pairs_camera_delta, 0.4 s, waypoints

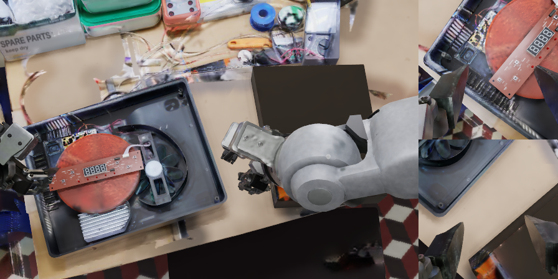R 67 33 910, -21 1 98, 39 -92 9, 58. L -289 35 922, 23 -11 97, 80 59 -12, 59. Camera 1028, 0 -36 -93

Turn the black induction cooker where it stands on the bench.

R: position x=-30 y=+17 z=+15 rotation rx=-4.3 ry=+1.6 rz=-14.4 grip=-10 | L: position x=-30 y=-52 z=+31 rotation rx=-11.1 ry=-5.0 rz=+16.0 grip=-10
